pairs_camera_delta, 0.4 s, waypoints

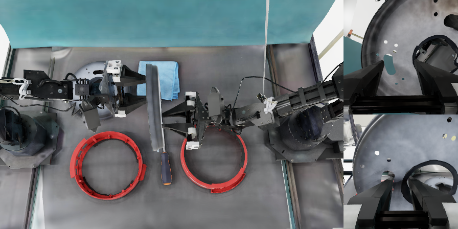R -23 17 746, -100 2 -2, -3 -94 35, 21. L -57 -66 720, 100 -2 1, 0 75 66, 47. Camera 958, 1 -34 -94

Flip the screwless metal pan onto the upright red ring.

R: position x=+0 y=+0 z=-1 rotation rx=-0.1 ry=-0.2 rz=+0.2 grip=-21 | L: position x=+4 y=+2 z=+5 rotation rx=-0.7 ry=-0.3 rz=+0.3 grip=+1
